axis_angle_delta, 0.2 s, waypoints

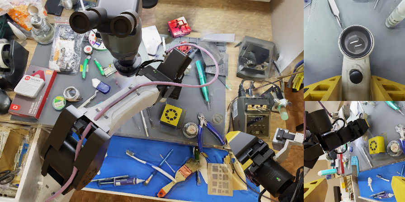R 270 -208 200, 68 59 -44, -15 -47 -87, 72. L 486 -37 33, 46 -8 -88, -19 -98 -1, 32. Camera 128 -30 761, 37 5 -93, 12 -99 0

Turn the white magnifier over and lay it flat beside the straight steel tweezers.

right position: -0.1 0.4 -0.1; rotation: 0.74 0.36 0.57 1.9; gripper: 7.3
left position: 0.1 0.1 -1.2; rotation: -0.60 -0.80 -0.03 0.3; gripper: 1.8
